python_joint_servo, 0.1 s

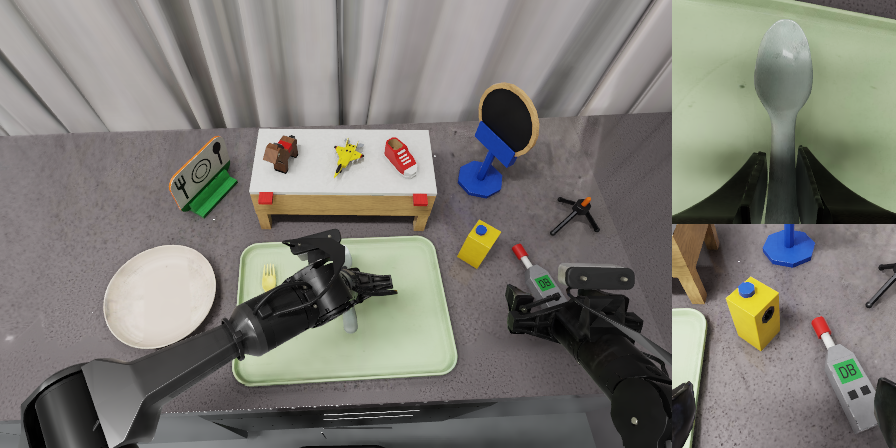R joints -12 38 -41 15 46 -16, 227 -302 168, 79 -1 -61, -2 -100 -1, 96. L joints -55 99 -82 18 58 -71, 275 -18 78, 40 -14 -90, 9 -98 19, 15. Camera 4 -2 722, 53 0 -85, -2 -100 -1
right.servo_j([-0.204, 0.663, -0.715, 0.260, 0.803, -0.287])
right.gripper.move(0.096)
left.servo_j([-0.960, 1.723, -1.436, 0.308, 1.005, -1.231])
left.gripper.move(0.015)

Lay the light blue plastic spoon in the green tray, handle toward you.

left.servo_j([-1.017, 1.797, -1.532, 0.348, 1.027, -1.285])
left.gripper.move(0.000)
